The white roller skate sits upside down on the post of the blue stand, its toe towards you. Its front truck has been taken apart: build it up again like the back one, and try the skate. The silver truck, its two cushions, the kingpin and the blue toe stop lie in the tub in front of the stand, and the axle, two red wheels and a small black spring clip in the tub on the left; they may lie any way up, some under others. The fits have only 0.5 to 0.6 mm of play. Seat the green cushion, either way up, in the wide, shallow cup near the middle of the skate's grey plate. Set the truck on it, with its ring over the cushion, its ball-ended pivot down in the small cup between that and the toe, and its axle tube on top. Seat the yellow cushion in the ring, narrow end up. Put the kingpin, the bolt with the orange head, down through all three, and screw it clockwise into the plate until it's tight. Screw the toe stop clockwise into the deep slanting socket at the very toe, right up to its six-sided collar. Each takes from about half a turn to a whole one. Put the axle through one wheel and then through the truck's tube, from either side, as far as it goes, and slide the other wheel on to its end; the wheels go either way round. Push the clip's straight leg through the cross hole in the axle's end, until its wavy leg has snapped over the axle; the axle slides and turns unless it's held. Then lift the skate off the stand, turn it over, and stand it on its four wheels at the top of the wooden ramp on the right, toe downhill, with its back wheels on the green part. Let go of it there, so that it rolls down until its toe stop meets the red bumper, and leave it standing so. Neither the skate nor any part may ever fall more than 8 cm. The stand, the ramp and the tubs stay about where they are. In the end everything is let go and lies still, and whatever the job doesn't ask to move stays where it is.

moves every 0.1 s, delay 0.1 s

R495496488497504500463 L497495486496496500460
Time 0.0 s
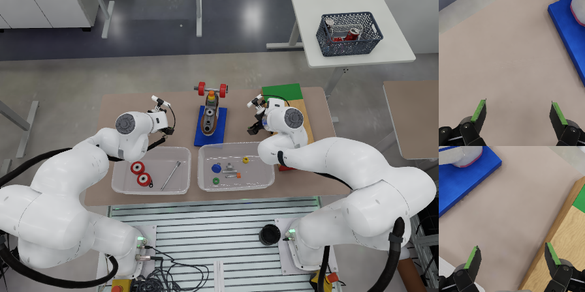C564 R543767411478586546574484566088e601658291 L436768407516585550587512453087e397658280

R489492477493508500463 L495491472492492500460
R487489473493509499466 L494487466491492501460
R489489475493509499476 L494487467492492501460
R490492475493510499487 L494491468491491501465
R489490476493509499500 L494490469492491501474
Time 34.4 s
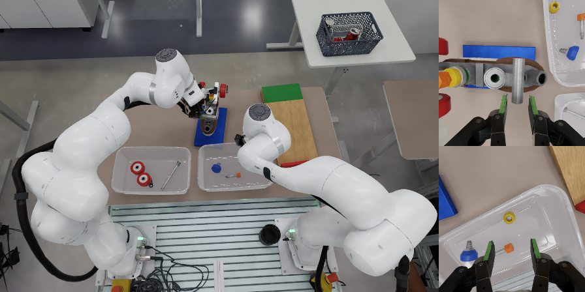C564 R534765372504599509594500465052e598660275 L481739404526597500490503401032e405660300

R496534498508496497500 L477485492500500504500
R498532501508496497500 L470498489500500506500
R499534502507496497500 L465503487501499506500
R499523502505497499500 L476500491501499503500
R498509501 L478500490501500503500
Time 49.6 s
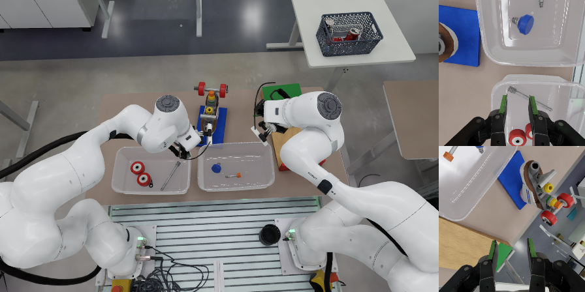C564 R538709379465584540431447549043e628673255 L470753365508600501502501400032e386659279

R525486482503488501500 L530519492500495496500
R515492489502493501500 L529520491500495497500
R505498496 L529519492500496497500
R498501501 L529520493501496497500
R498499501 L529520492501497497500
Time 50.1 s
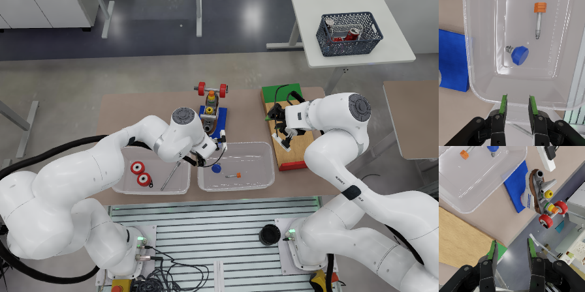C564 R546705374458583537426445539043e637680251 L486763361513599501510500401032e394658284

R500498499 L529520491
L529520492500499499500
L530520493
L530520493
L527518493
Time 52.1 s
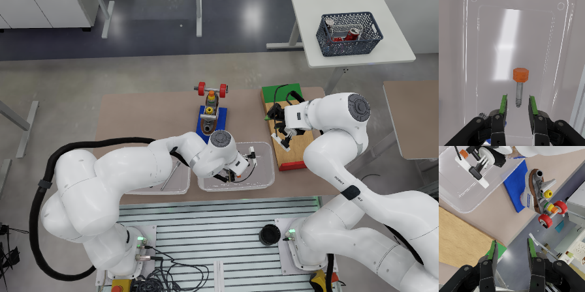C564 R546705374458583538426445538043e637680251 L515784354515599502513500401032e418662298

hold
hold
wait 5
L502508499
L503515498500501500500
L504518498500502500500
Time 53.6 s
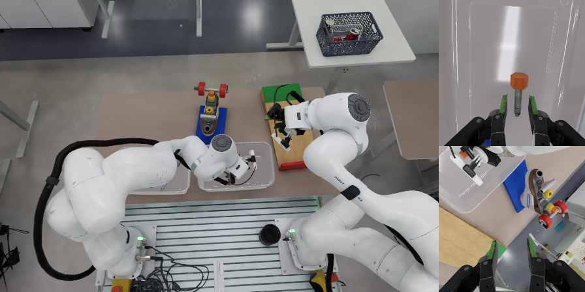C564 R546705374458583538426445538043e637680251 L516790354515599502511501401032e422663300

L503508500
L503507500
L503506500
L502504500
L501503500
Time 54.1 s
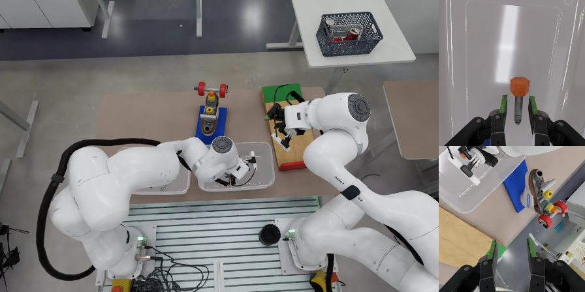C564 R546705374458583538426445538043e637680251 L517793354515599502511501401032e424664301

L501503500500500501467
L501502500500500501467
L501503500500500501471
L500503501499500500480
L500503501499500500489
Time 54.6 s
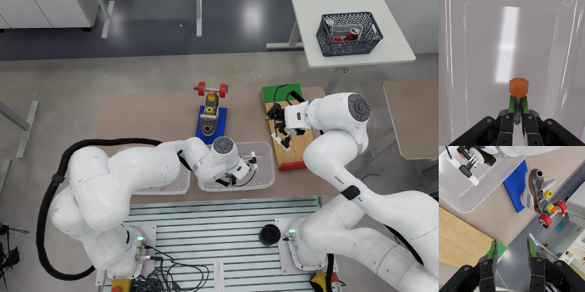C564 R546705374458583538426445538043e637680251 L517793354515599503511501401011e424664301

L500503501500501500489
L500503501500501500489
L500503501
L500503500
L500503500
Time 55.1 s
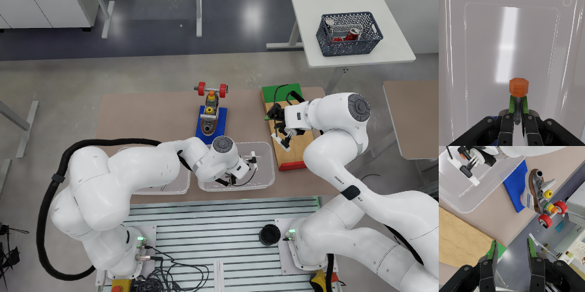C564 R546705374458583538426445538043e637680251 L517793354515599502510500401011e424664301

L499503500
L500503500
L499503500
L499503500
L499503500
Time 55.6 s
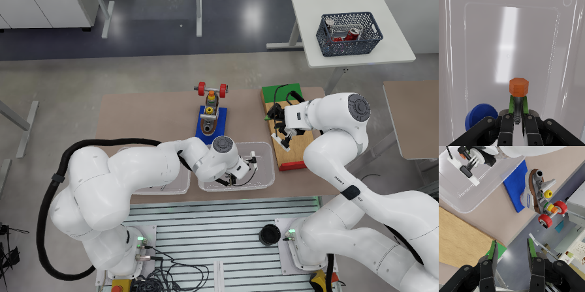C564 R546705374458583538426445538043e637680251 L517793354515599502510500401011e424664301

L499503500
L499503500
L499503500
L499503500
L499503500
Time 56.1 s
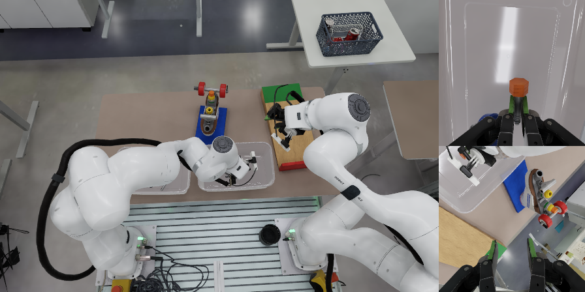C564 R546705374458583538426445538043e637680251 L517793354515599502510500401011e424664301

L499503500
L499503500
L499503500
L499503500
L499503500
L499503500
L499503500
L498488502
L497473503500502498490
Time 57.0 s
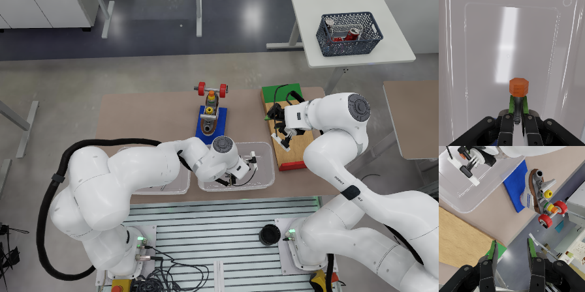C564 R546705374458583538426445538043e637680251 L517793354515599502510500401011e423664301

L497467502500502498490
L493468504498505494490
L491473509498508490490
L491476511498507490490
L489472507499507491490
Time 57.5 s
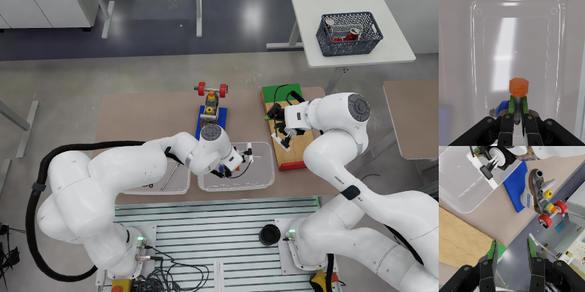C564 R546705374458583538426445538043e637680251 L514779358526597500502499400011e415661296

L493471506498509490490
L491474509498507490490
L489474508498507490490
L492472508499509489490
L492474507498508491490
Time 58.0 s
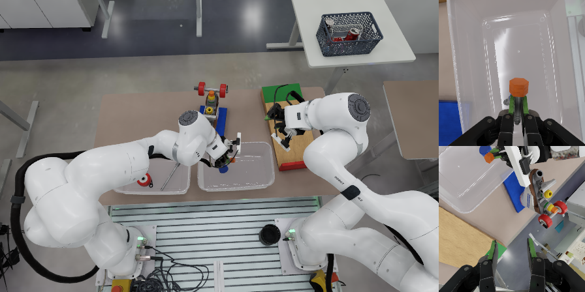C564 R546705374458583538426445538043e637680251 L509767363541591494489499401011e406659292

L490473508498508491490
L493471509498509489490
L493473508498507490490
R485500500 L491474507498507492490
R470501500 L495474506499508491490
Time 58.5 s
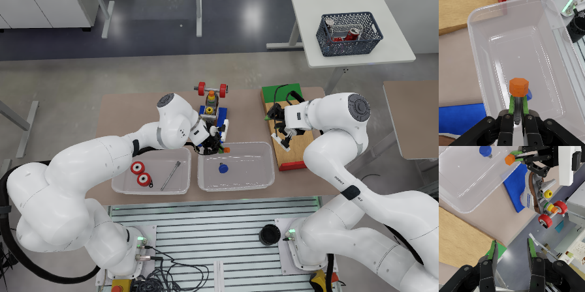C564 R546705374458583538426445538043e637680251 L504755368554583487476500403011e399658290

R464502501 L493472509498508490490
R466501503 L490472509498508490490
R467500501 L492471508498508490490
R466500500 L492472508498508490490
R466501501 L491472509498508490490
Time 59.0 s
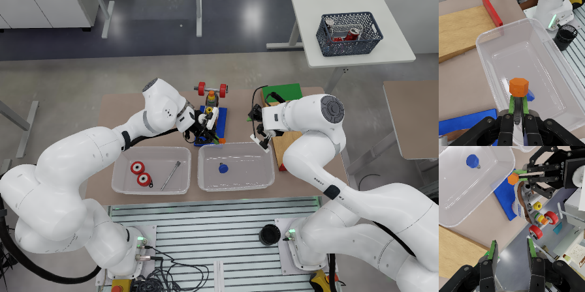C564 R529706373458583538426445538043e631673258 L499741373565572477463504407011e396658291

R466500501499501499500 L493472509498508490490
R466501500 L493474509498508490490
R466501501 L492473509499508490490
R469500502 L492474509499508490490
R471500501 L492474508498507492490
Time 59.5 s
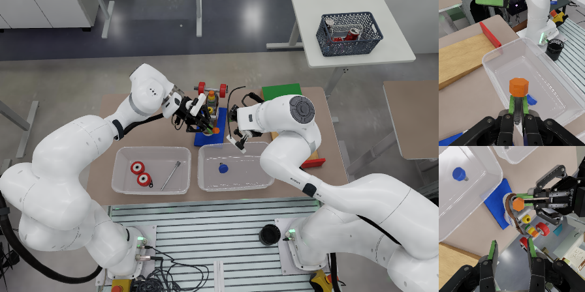C564 R513706373459583537425446539043e624667264 L495730378572561468453509412011e397658294

R481500501 L496483505499505495490
R487503503 L500492501500502498490
R488505503 L502497498
R487507504 L501497498
R489505504 L501496498
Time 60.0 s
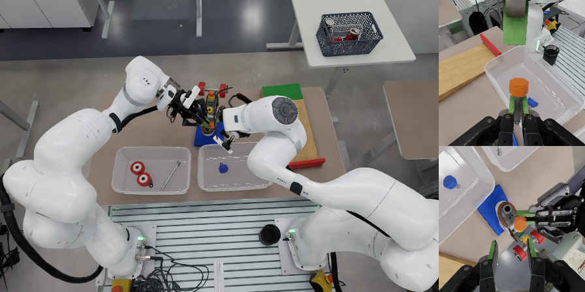C564 R503708373459583537425446539043e618663269 L493724380574556463448512415011e398659297

R493503503 L501496498
R493503502 L501496498
R493503503 L501497498
R493503503
R493503503
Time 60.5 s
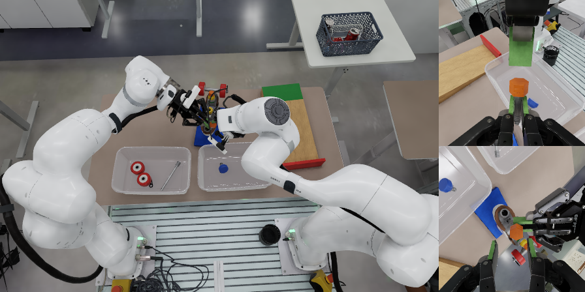C564 R499710374459583537426446539043e616662271 L493723380574555463448512415011e398659297

R496502502
R498500502
hold
hold
hold
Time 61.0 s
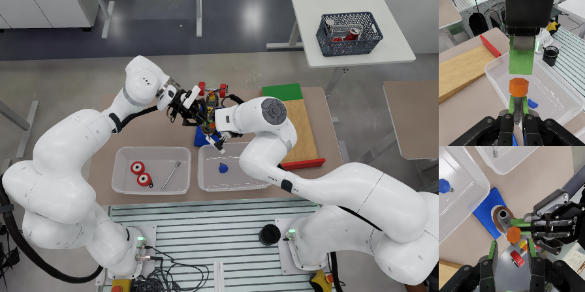C564 R498711374459583537426446539043e615662272 L493723380574555462448512415011e398659297

hold
R496505502501501503500
R494508504501501505500
R493511505502501506500
R496506503501501504500
R496504502
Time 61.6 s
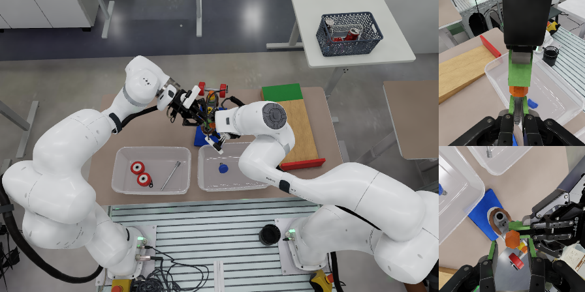C564 R496714376455580540429441539043e614661273 L493723380574555462448512415011e398659297

R496505501
R496506503
R496506503
R496506502
R497504501
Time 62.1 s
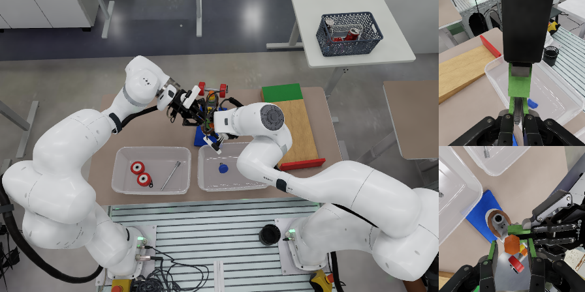C564 R494716377455580540430441540043e613661275 L493723380574555462448512415011e398659297

R499501501
R501499500500500500460
R501499500500500500460
R501500500500500500461
R501499500500500500471
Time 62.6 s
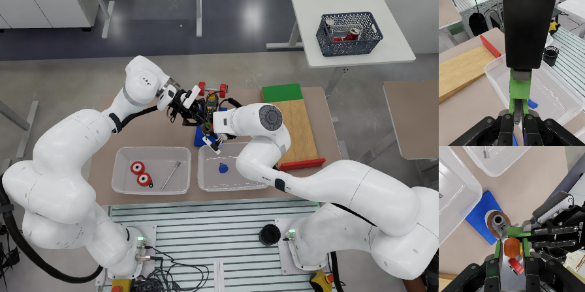C564 R494717377455580540430441540026e612661275 L493723380574555462448512415011e398659297

R500499500500500501478
R500499500500500501478
R500500500500500500478
hold
hold
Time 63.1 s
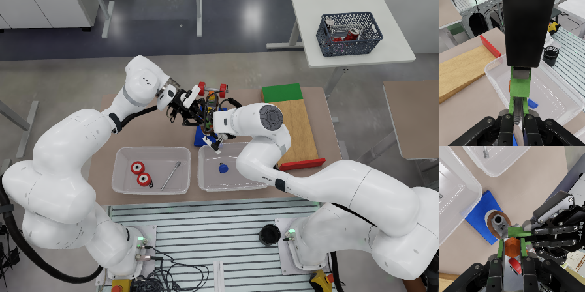C564 R494717377454580540430440540022e613661275 L493723380574555462448512415011e398659297

L500501500500501500516
L500501500500501500516
L500501500500501500516
L500500501500500500514
L488492508500499500505
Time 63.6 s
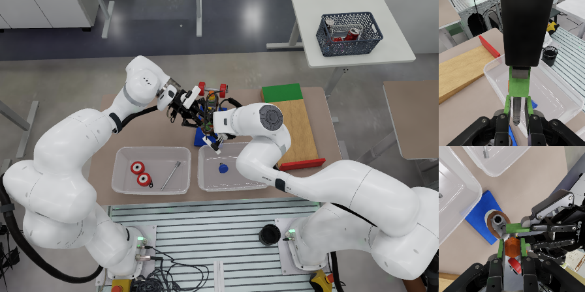C564 R494717377454580540430440540022e613661275 L493723380574555462447512416024e398659297

L476485513
L473483512
L472495504503501505500
L471507499505501510500
L465509497506500511500
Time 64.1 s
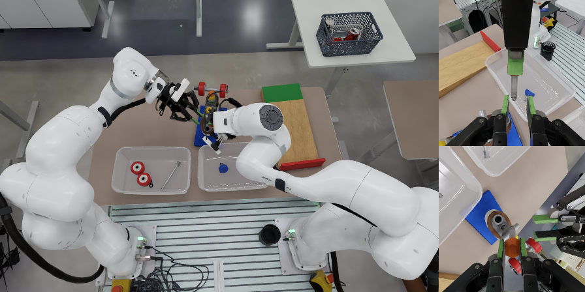C564 R494717377455580540430441540022e613661275 L482719384572559463447512416027e396659296

L465510496506499510500
L466515496506500511500
L468516495507500512500
R499501506500496496490 L467513496507500512500
R498502511500493492490 L466513495507499511500
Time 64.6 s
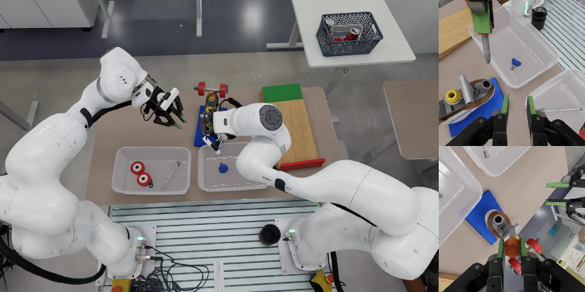C564 R494717377455580539429441539022e612660276 L464725382558576470445510417027e389658288

R497502516499492491490 L466515495506500511500
R497501515499492491490 L466515496506500512500
R498501513499492490490 L467514496507500512500
R498501513499492490490 L466513496507499511500
R497501514499492490490 L465514495507499511500
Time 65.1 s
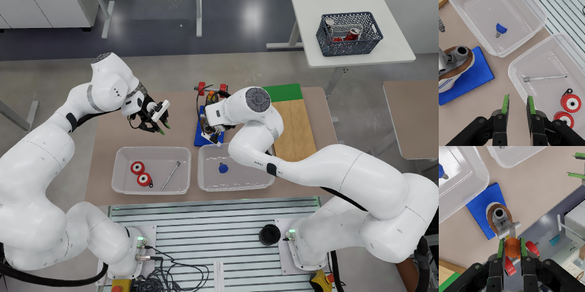C564 R493719384464587534415455528022e606658284 L447732379540589479443506418027e384659279

R498502514499492490490 L466514495507500512500
R497501514499492490490 L467514496507500512500
R498501514499492491490 L467514496507500511500
R498501515500492491490 L465514496507500511500
R498501514500492490490 L466514496507499511500
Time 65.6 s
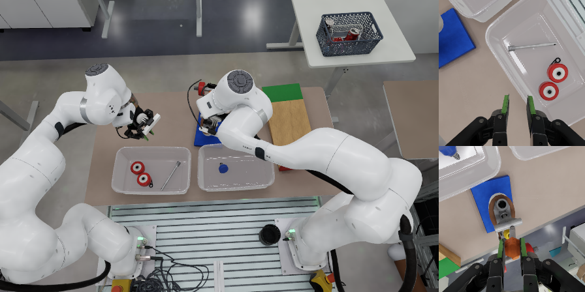C564 R491720391476593529406471515022e598658294 L429739376521597489442503419027e380661269

R497501513499492490490 L466514496507499512500
R497501513499492490490 L467514496507500512500
R498501513499493491490 L470512496506500510500
R498501508500496494490 L480508498504500506500
R497501511500494492490 L491503499502500503500
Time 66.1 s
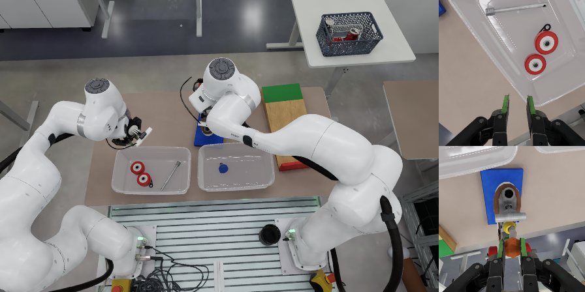C564 R490722398488596526401487503022e590659303 L413745374502600499442500419027e379664260

R498501513500491490490
R497501513499493491490
R497503510499495494490
R499504505499496496490
R499505505500497497490
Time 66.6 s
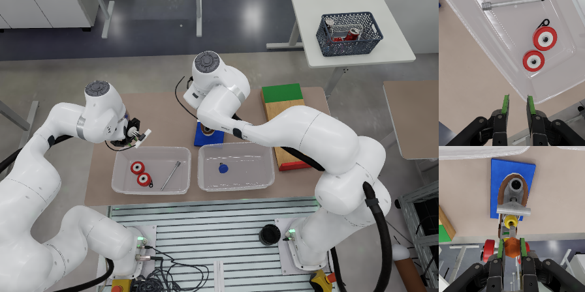C564 R490723404498597526400500492022e584661310 L412746374500600500442500419027e379664258

R499505506500498497490
R500504505500498497490
R499504505499497497490
R499504505500497497490
R499503503
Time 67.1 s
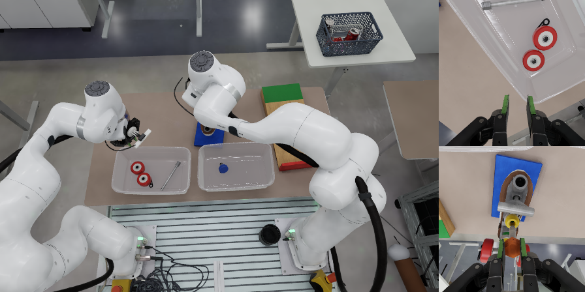C564 R489726406502597526401505488022e581662313 L412746374500600500442500419027e379664258

hold
R499499499
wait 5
R500502499497500500490
R500506499494500501490
R500506500493500501490
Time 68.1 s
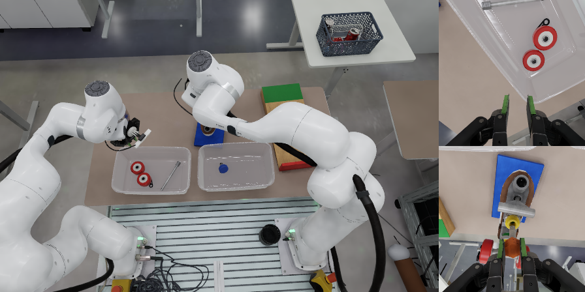C564 R489727407503597524401506486022e580663314 L412746374500600500442500419027e379664258

R500507502496499501490
R499506501
R499506501
R499507502
R499508503
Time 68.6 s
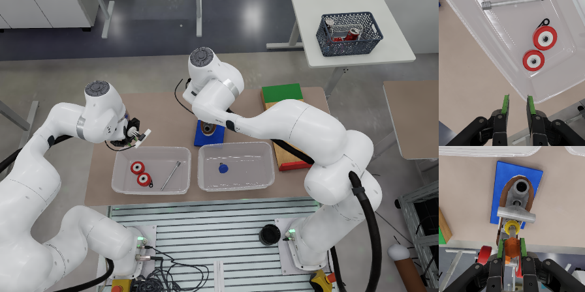C564 R489730407502598519401505485022e579664316 L412746374500600500442500419027e379664258

R499507503
R500509502
R500510501
R500510500
R499510500
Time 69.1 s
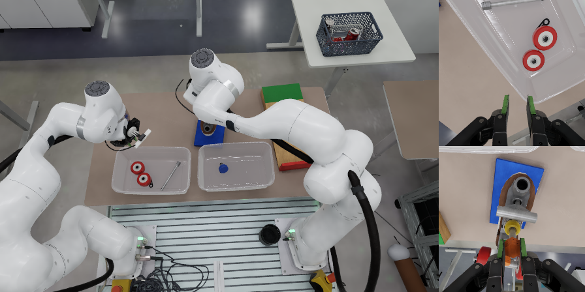C564 R490733409502598519401505485022e579664317 L412746374500600500442500419027e379664258

R499509501
R499509501
R500512501
R500513501
R500511501
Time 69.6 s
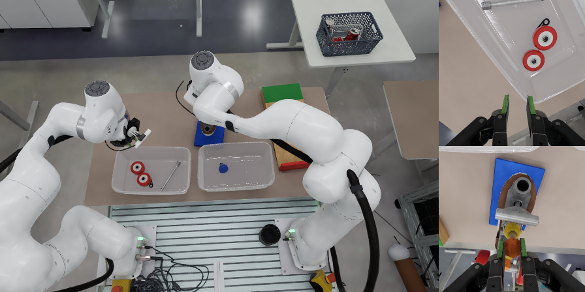C564 R490735409502598519401505485022e579664317 L412746374500600500442500419027e379664258

R499509501
R499509501
R500508501
R500509501
R499508501
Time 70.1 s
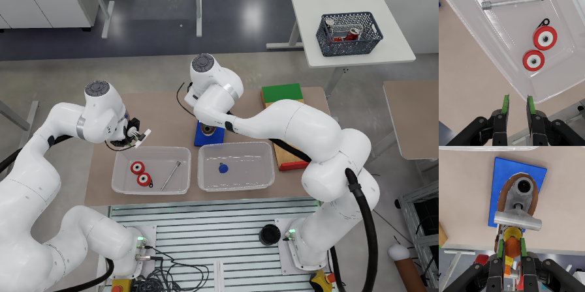C564 R490739410502598519401505485022e578665318 L412746374500600500442500419027e379664258

R499509501
R499507501
R500503500
R500503500
R500503500
R500503500
R500503500
R500503500
R499503500
R499503500500509502490
R499504500500517504490
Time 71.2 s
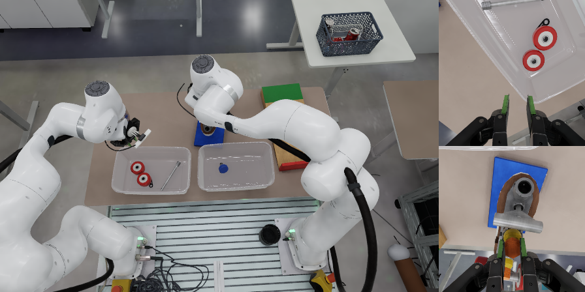C564 R490741410502598519401504488022e578665318 L412746374500600500442500419027e379664258

R500504500500519506490
R500504500500518506490
R500504500501518506490
R499505500501519505490
R499505500501519505490
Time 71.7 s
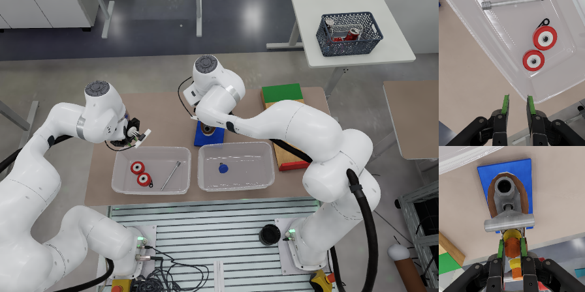C564 R489741411499598519403495522022e579664318 L412746374500600500442500419027e379664258

R499504500500519506490
R499504500500519506490
R499504500501518506490
R499504499501518505490
R499504500501519505490
